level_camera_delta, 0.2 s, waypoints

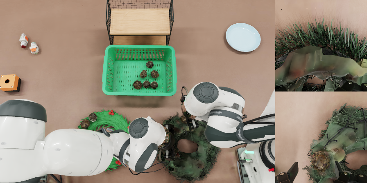R 197 959 245, 2 100 2, 22 2 -98, 76. L 150 1014 132, 45 89 -1, 3 0 100, 89. Camera 1051, -2 93 36, 100 2 0

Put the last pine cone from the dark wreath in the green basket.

R500510495499501502499 L488516501500500504499
